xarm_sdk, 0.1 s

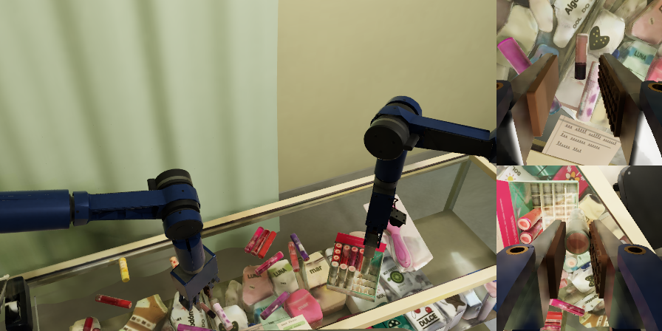R 493 -223 180, -3 1 -100, -94 34 3, 16. L 447 136 75, 23 0 -97, 71 -68 16, 27. Camera -120 30 936, 76 0 -65, -1 -100 -2
right.set_servo_cartesian([492.6, -222.8, 179.7, 178.1, -0.1, -109.9])
right.set_gripper_position(179)
left.set_servo_cartesian([446.5, 136.3, 74.7, 170.4, -9.0, 47.9])
left.set_gripper_position(308)

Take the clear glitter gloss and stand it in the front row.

right.set_servo_cartesian([492.6, -222.9, 179.6, 178.1, -0.1, -109.9])
right.set_gripper_position(100)
left.set_servo_cartesian([428.6, 152.4, 68.0, 174.3, -3.6, 62.0])
left.set_gripper_position(316)
